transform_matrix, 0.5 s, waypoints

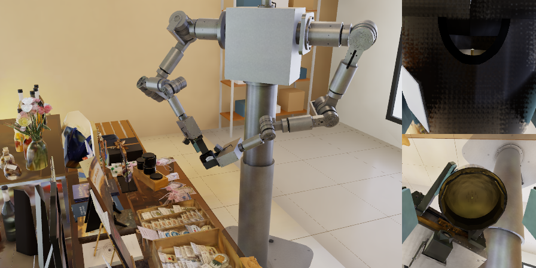R 265 -165 311, -9 51 -86, -70 -64 -30, 81. L 253 -132 255, 16 -84 -52, -98 -19 1, 64. Base. Camera 1574 506 916, -84 -43 -34, -46 89 0
right matrix: 0.704 -0.704 -0.095 0.265 -0.575 -0.643 0.505 -0.165 -0.417 -0.301 -0.858 0.311; gripper: 0.081
left matrix: 0.105 -0.981 0.164 0.253 -0.505 -0.195 -0.841 -0.132 0.857 0.005 -0.516 0.255; gripper: 0.064
base: 0.000 0.000 0.000

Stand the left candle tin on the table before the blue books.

right matrix: 0.704 -0.704 -0.098 0.255 -0.575 -0.646 0.502 -0.151 -0.417 -0.297 -0.859 0.285; gripper: 0.082
left matrix: 0.105 -0.981 0.164 0.253 -0.504 -0.195 -0.842 -0.132 0.857 0.006 -0.515 0.255; gripper: 0.054
